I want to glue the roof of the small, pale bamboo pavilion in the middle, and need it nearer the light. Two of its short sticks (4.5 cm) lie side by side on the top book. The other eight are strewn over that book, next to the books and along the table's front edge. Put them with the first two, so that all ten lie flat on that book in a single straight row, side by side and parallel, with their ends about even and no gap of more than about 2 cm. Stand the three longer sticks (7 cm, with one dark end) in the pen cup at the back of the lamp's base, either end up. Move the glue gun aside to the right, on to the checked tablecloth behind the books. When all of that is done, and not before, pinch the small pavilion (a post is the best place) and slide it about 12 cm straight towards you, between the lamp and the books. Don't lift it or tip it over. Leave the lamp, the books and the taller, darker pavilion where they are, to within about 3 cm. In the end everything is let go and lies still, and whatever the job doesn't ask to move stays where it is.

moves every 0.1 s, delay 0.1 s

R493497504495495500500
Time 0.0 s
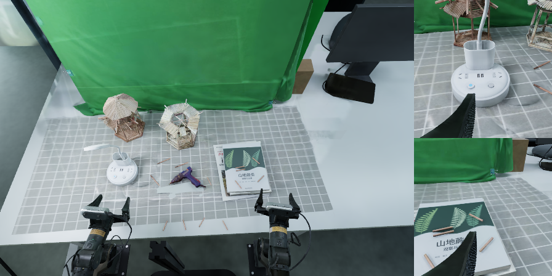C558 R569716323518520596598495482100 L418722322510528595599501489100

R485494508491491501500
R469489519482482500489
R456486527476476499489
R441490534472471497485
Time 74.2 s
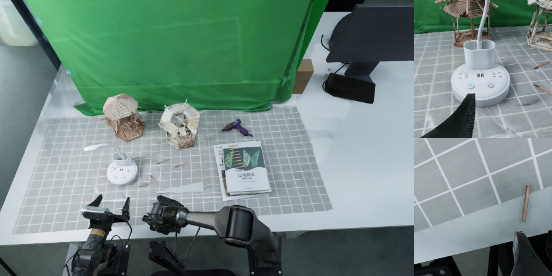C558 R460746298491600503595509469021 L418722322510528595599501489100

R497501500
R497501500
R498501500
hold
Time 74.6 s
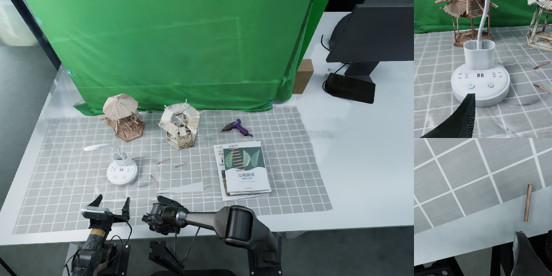C558 R459746298490599503594510469021 L418722322510528595599501489100

hold
hold
R502501500
R502501500
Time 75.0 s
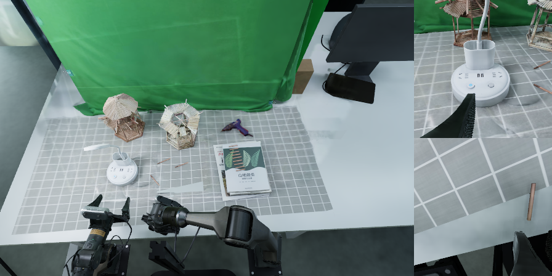C558 R459746298489599503594511468021 L418722322510528595599501489100

hold
hold
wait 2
R502505505499500497500
R504510510499500494500
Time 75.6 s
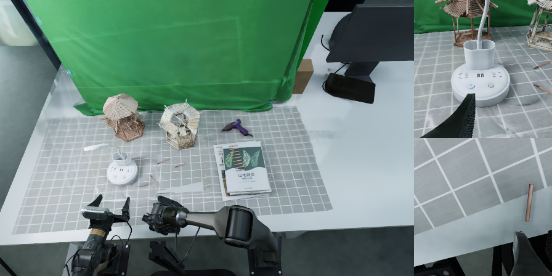C558 R459746298490599503594511468021 L418722322510528595599501489100

R505518513498500491500
R505522513498499491500
R503521508498498493500
R502518504499498496500
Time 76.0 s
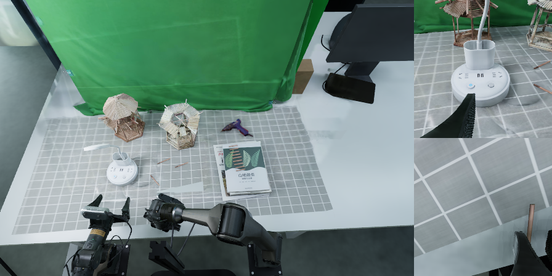C558 R461752302497600501594503466021 L418722322510528595599501489100

R500510501
R498505500
R498503500
R498502500
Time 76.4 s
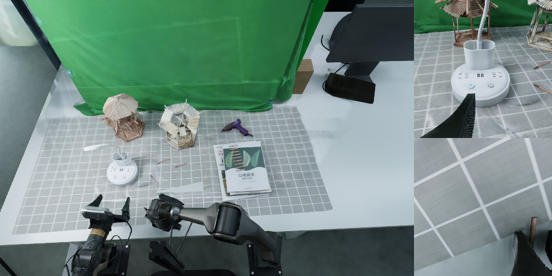C558 R462756303500600500594500466021 L418722322510528595599501489100

hold
hold
hold
hold
hold
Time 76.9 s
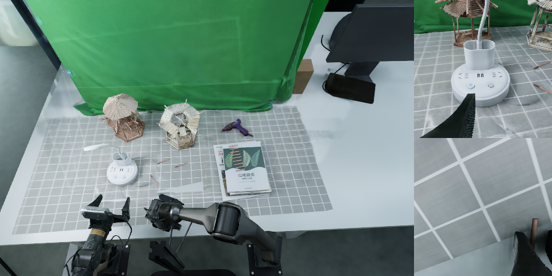C558 R462757303501600500594499467021 L418722322510528595599501489100

hold
hold
hold
hold
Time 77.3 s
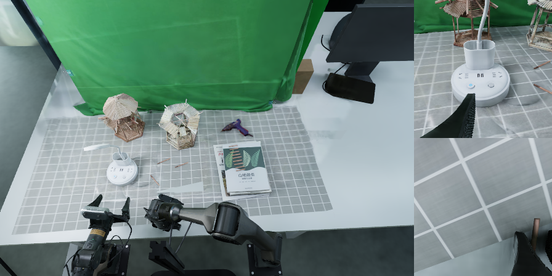C558 R461756303500600500594500467021 L418722322510528595599501489100

hold
hold
R500500500500500500480
R500500500500500500480
R500500500500500500492
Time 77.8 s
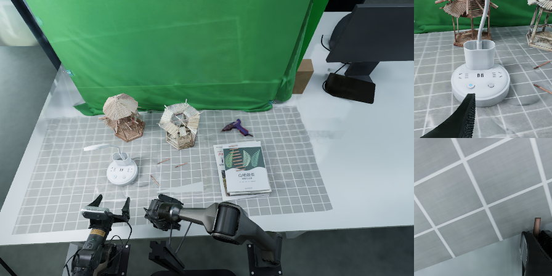C558 R461756303500600500595500467006 L418722322510528595599501489100

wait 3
R507494501
R514488503500502500498
R529483519500508500498
R541480536500513500498
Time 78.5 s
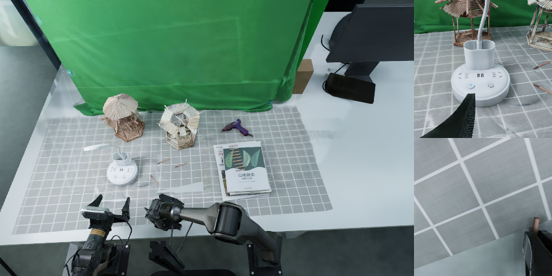C558 R463755303500600500594500467003 L418722322510528595599501489100

R551480552500519500498
R555481559500521500498
R559482559500522500498
R561483558500523499498
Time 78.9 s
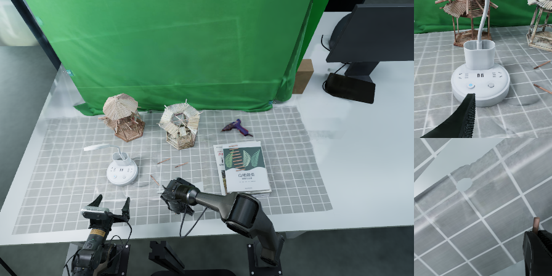C558 R477749320498600500586501448003 L418722322510528595599501489100

R565484553500523499498
R568485549499523498498
R573486544499523498498
R576488541499524498498
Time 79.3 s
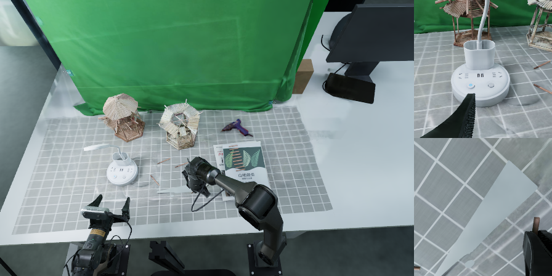C558 R495743338497600501569502427003 L418722322510528595599501489100

R579489535500524498498
R581490530500524498498
R583493523499524498498
R584496518499524498498
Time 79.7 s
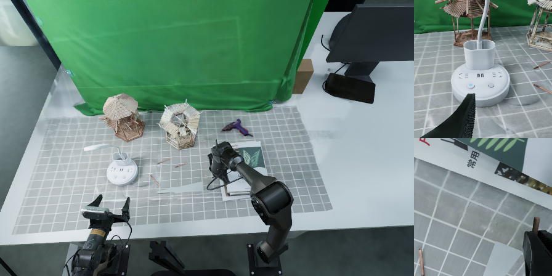C558 R518740352497600502545503411003 L418722322510528595599501489100

R574503510498521498498
R563508505498518498498
R540512500499511498498
R523514498500505498498
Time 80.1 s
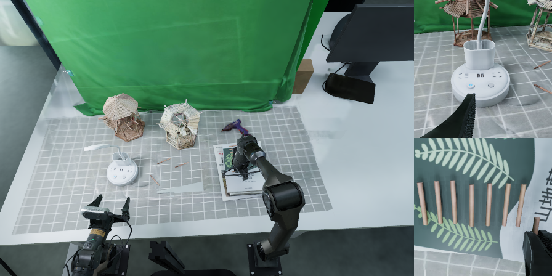C558 R540741357498600500523501403003 L418722322510528595599501489100

R511514498
R506514498
R505511497
R506508496
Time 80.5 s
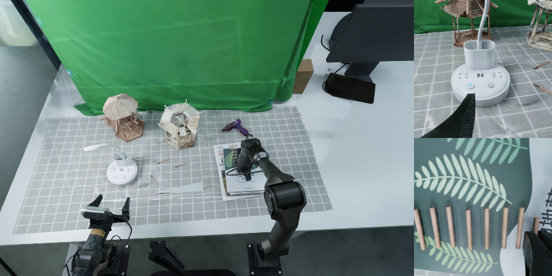C558 R543744357498600501520502402003 L418722322510528595599501489100

R506505496
R506504496
R506504496
R506504496
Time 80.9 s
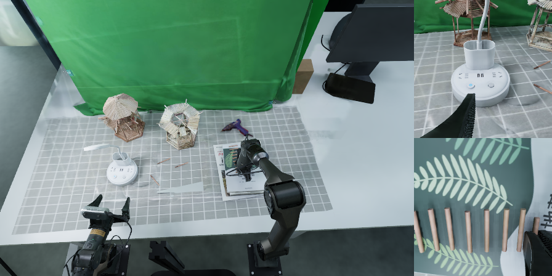C558 R543745357498600501520502402003 L418722322510528595599501489100

R505503497
R503502498
R501501499
hold
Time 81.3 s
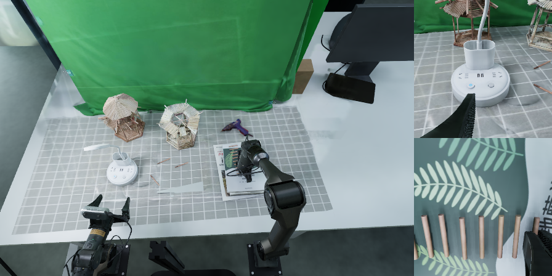C558 R544746356499600501520501402003 L418722322510528595599501489100

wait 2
R500500500499500500514 L503498501495500496494
R500500500500500500508 L506496501490500493494
R500491500 L512492504481499487482
R500482501 L517490507473498481485
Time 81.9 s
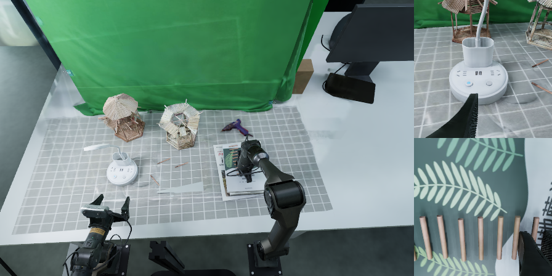C558 R544746356500600500521500402012 L419721323512533594599497489092

R506465505502500500500 L522491513466496478475
R512450510505500501500 L526493517461493478482
R525447518509500501520 L530500522458488481474
R534450522511500501520 L533505525457485484482
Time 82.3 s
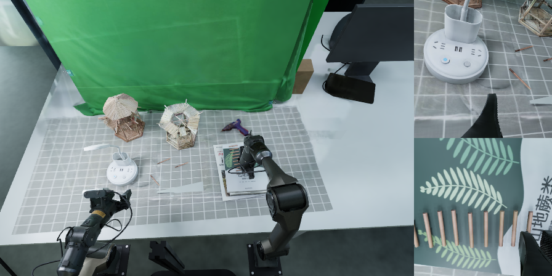C558 R547737359499600503520503402015 L426718327520561576596471498061

R533463520510500500511 L533515529457481490474
R527472515508499499500 L536522530458480494482
R514482508505499499500 L540534529458478499481
R506487504503499500500 L541542527459476503489
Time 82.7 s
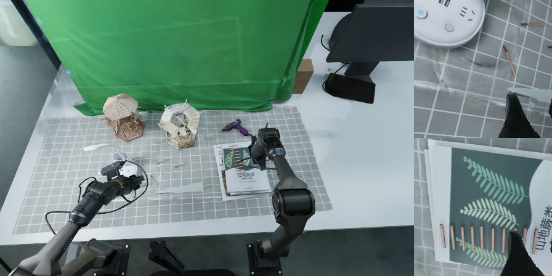C558 R557728365499599512519512403030 L437722338517588543588467533029

R501490502 L535550523464477507494
R500491501 L529553519470479510500
R499491501 L517544513480485509500
R499491501 L506534509487490507500
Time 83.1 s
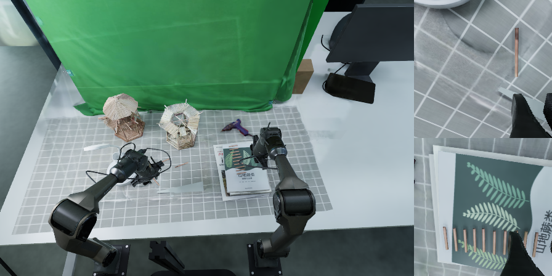C558 R558727365499599512520512403030 L449739347505599509578490562021

R499493501 L500518504493495504500
R499495500 L498507501496498502500
R499498500 L498501499
L498500498
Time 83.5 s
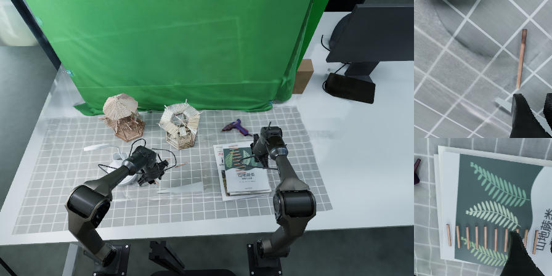C558 R558725366499599514520514403030 L451745349501600502574498567021

L498500498
L497501498
L498501498
L498501499
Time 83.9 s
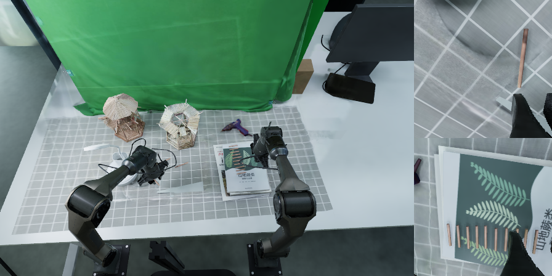C558 R558725366499599514520514403030 L450745348501600501574499567021

hold
hold
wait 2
L495504508
L489508515
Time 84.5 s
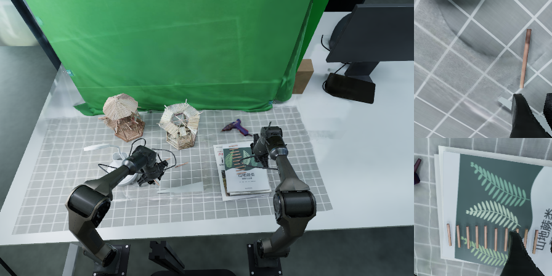C558 R558725366499599514520514403030 L450746349500600500574500568021

L481517523501501500500
L477523527
L484524521
L494523514503501499500
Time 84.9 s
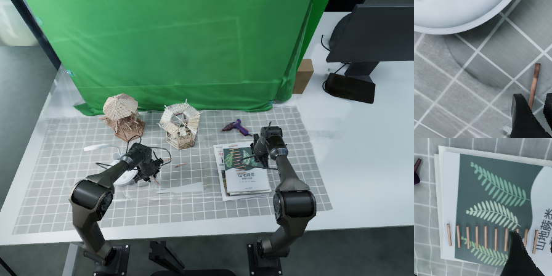C558 R558725366499599514520514403030 L443751354499600498573502568021

L501515507503501499500
L502510503
L501506501
L501504500
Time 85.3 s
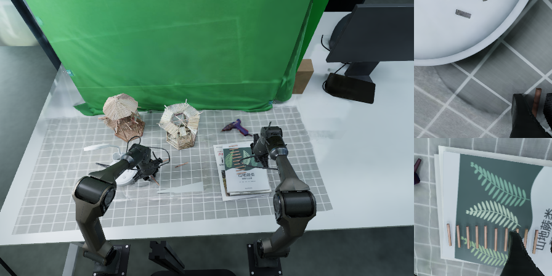C558 R558725366499599514520514403030 L442756356499600500574501567021

L501503500
L501503500
L501503500
L501502499
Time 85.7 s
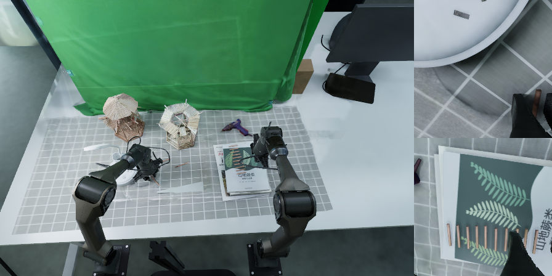C558 R558725366499599514520514403030 L442756357500600500574500567021

hold
hold
hold
hold
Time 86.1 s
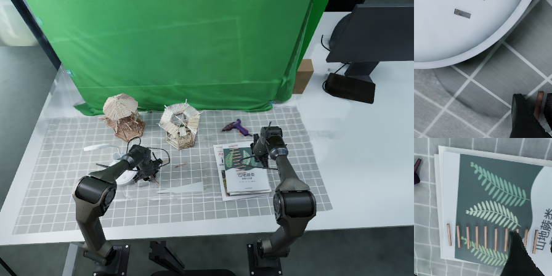C558 R558725366499599514520514403030 L442757356500600500574500567021

L501500500500500500479
L500500500500500500479
L500499500500500500491
hold
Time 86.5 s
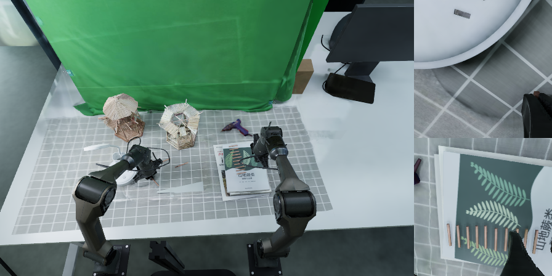C558 R558725366499599514520514403030 L442757356500600500574500567003

hold
hold
L498490497502501499498
L495480495504502499498
L486470493517507497498
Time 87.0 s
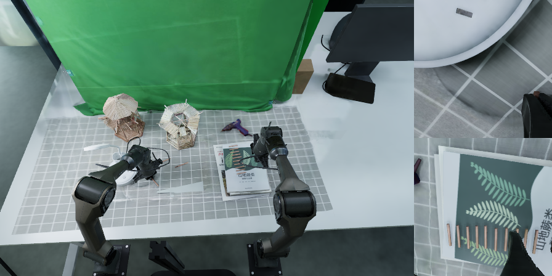C558 R558725366499599514520514403030 L442756356500600501574499567003

L477465493529512495498
L469466495540516496498
L465468499546517499498
L463468500549517505498
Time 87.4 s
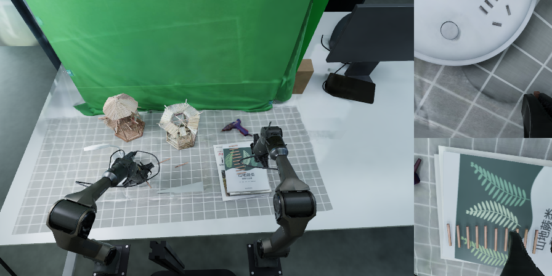C558 R558725366499599514520514403030 L435746352507595530581477554003

L463466500550515508498
L464463499550513513498
L465460497549511517498
L465454498548507523498
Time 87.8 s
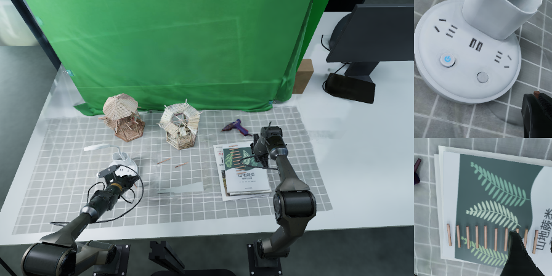C558 R558725366499599514520514403030 L422737350508568573590464524003

L464449498547502525498
L463446516542498526498
L463444533538495526498
L472459551527496520498
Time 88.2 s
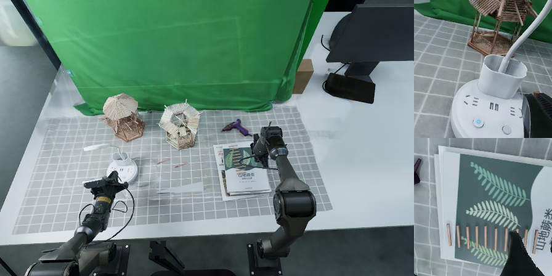C558 R558725366499599514520514403030 L410723351497528596598482508003

L479477561517497514498
L487491555509498507498
L491499544506499504498
L494500525504499502498
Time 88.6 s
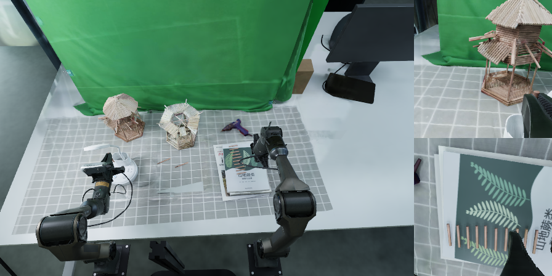C558 R558725366499599514520514403030 L404718368492512599600495508003

L496498513
L497495505
L497494504
L498494504
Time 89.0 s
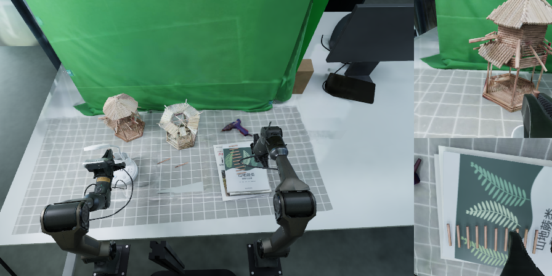C558 R558725366499599514520514403030 L403720372492511599600496508003

L498495503
L498496502
L499498501
L499498501
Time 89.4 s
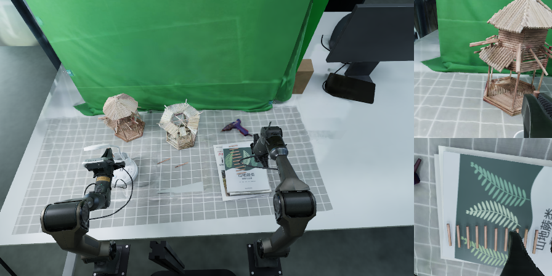C558 R558725366499599514520514403030 L403718373492509599600497509003

hold
hold
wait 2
L500510501497500500498
L500519502494500499498
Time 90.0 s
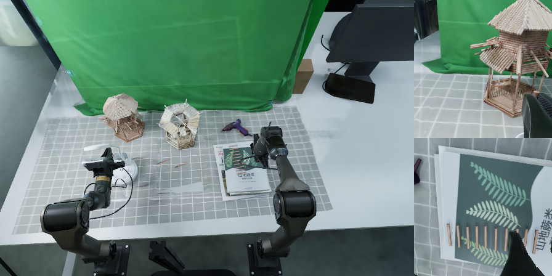C558 R558725366499599514520514403030 L403718373491509599600497509003

L500527503492500499498
L500531503491500499498
L500531503491500499498
L500529503491501499498
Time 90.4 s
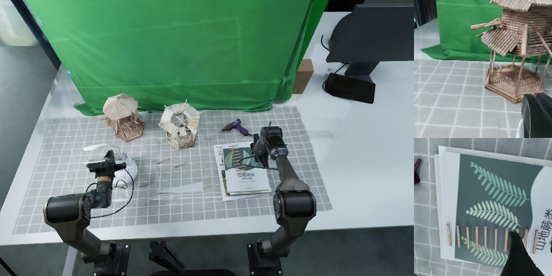C558 R558725366499599514520514403030 L402726374491517598599496510003

L501518502494501499498
L501510501496501500498
L501506500498501500514
L502506499498501500509
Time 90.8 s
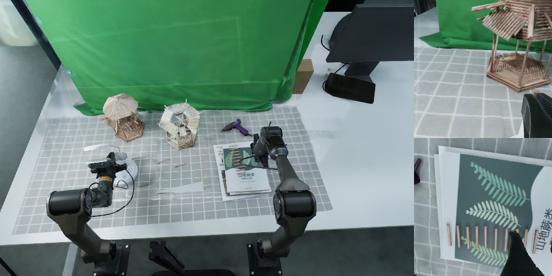C558 R558725366499599514520514403030 L402731375491521597599496510004

L502505499498501500505
L502503499
L502503499
L502503499
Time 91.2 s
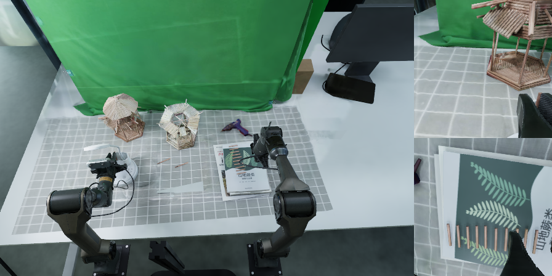C558 R558725366499599514520514403030 L402731375491522597599497510012

L502495492
L502487485
L510485467496501495500
L519487454493502490500
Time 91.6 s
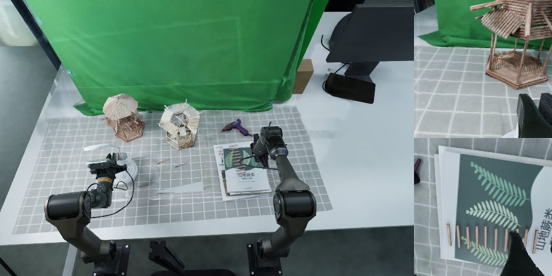C558 R558725366499599514520514403030 L403728371492523597600496509012

L534506456483502478504
L547524464475503468500
L552533478468499462507
L551534488465494461505
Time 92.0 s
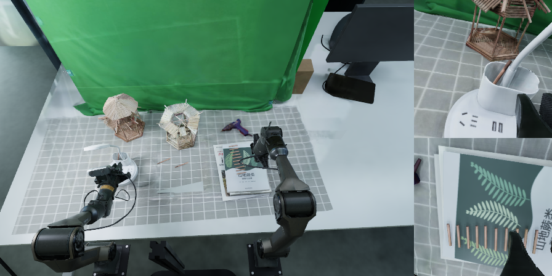C558 R558725366499599514520514403030 L416733358504545589595470511017

L552525498464488464506
L552520503464484466500
L551517505465481471507
L537512502474483480505
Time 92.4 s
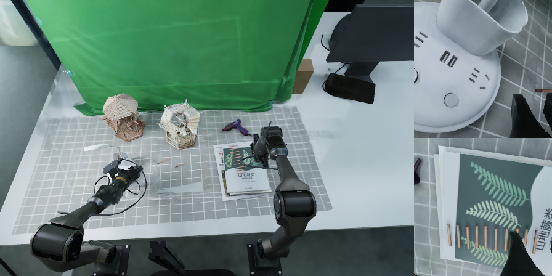C558 R558725366499599514520514403030 L432739360514572568574447541024

L538509503473480482500
L543506508472474483500
L551505513468468482500
L550504516470463483500
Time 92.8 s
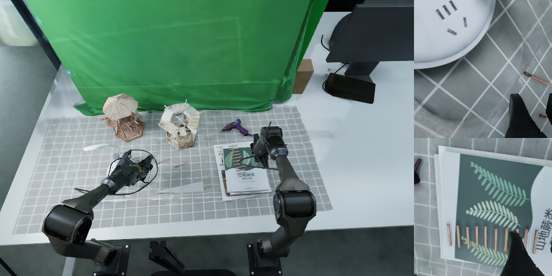C558 R558725366499599514520514403030 L443741363515585551553450568026

L546505517473462486500
L533507515480468490500
L521508513486475492500
L510506506492486496500
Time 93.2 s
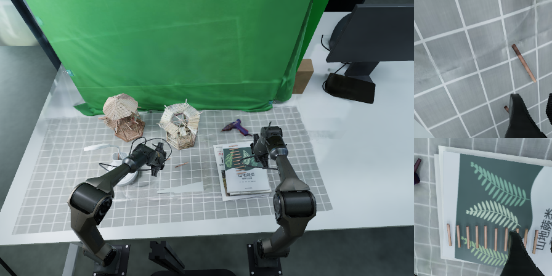C558 R558725366499599514520514403030 L456743371511594533515466593026

L506503500495493498500
L503501497497497499500
L503500497
L503500497
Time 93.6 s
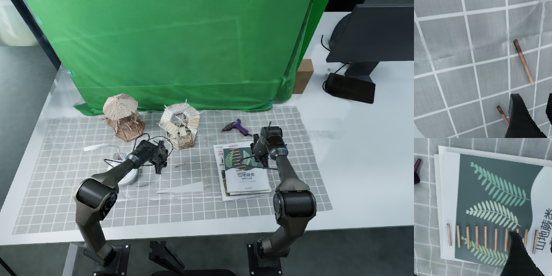C558 R558725366499599514520514403030 L457745373511595530506469595026

L503500497
L503500497
L503500498
L502500499
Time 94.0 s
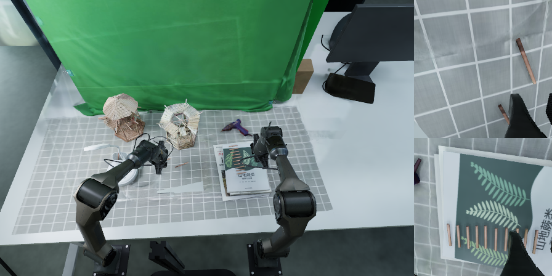C558 R558725366499599514520514403030 L458745372511595529505470595026

hold
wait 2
L494505504495500503500
L487509507489500506500
L477518509480500509500
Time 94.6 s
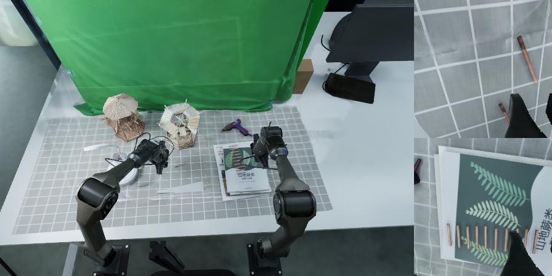C558 R558725366499599514520514403030 L458746373509596525506475597026

L468524509474500511500
L473527505480501508500
L483526500488501505500
L492517499495501502500
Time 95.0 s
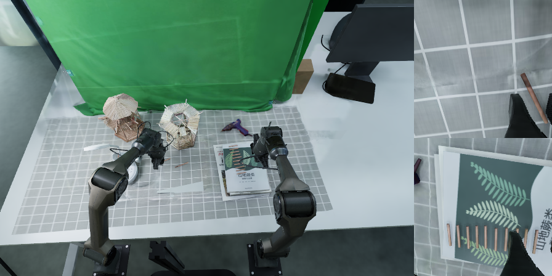C558 R558725366499599514520514403030 L451753375501600504507496600026

L496509501
L497503502
L498500502
L497500503
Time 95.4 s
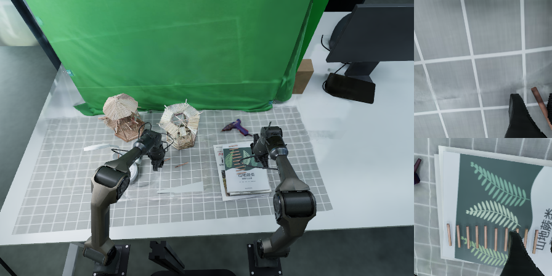C558 R558725366499599514520514403030 L450756374500600500508500600026

L497500503
L498500502
L498500502
hold
hold
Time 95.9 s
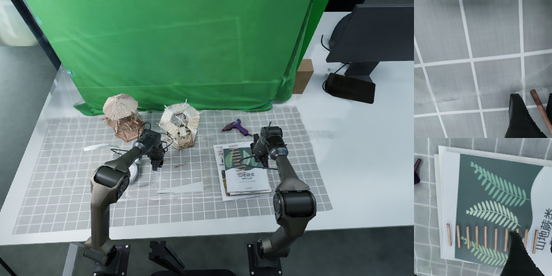C558 R558725366499599514520514403030 L450756374500600501508500600026

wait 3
L500500500500500500474
L500500500500500500474
L500500500500500500487
hold
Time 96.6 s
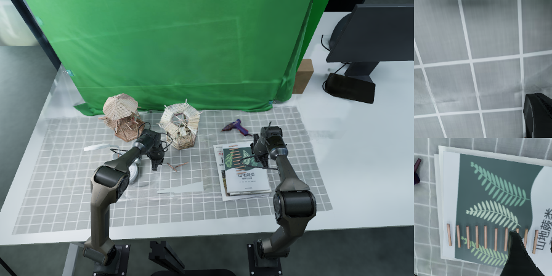C558 R558725366499599514520514403030 L449756375500600501508499600000

hold
hold
L500496490
L500491481
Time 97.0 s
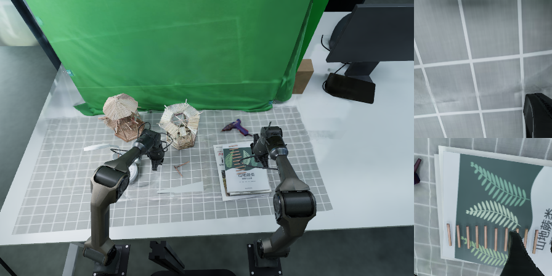C558 R558725366499599514520514403030 L449756374500600501508500600000

L495485472510504497500
L490480469519507495500
L482478474532513494500
L474477480540517494500
